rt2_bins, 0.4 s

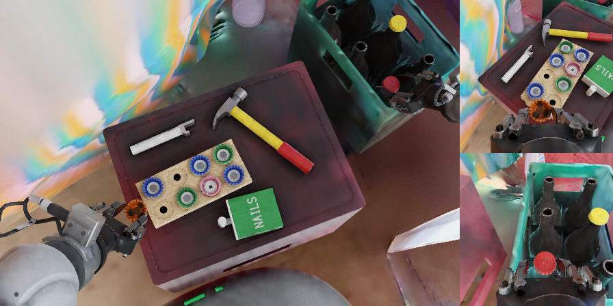R 447 -496 281, 61 22 -76, 34 -94 0, 48. L 346 63 452, 34 -38 -86, -77 -64 -2, 36. Camera 136 -25 1389, 25 -10 -96, -36 -93 0

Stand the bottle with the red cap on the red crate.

0 129 129 126 128 128 128 127 122 195 80 127 129 163 255
